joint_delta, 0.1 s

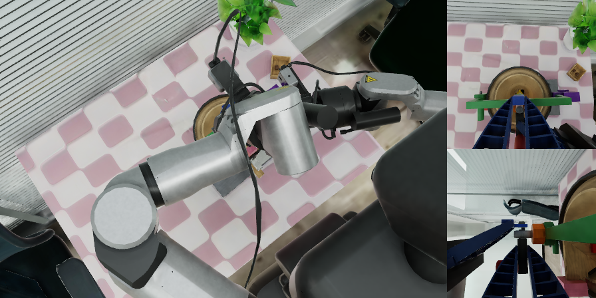R joints -10 -46 37 -110 28 -23 59, 349 13 261, 45 89 1, 4 -1 -100, 14. L joints -98 44 -75 -121 65 91 -14, 385 22 285, 51 -1 -86, 4 -100 4, 16. Camera 153 208 1120, 20 -15 -97, -59 -81 0

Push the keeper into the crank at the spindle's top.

R500500500500500500500486 L487504487493507489493484
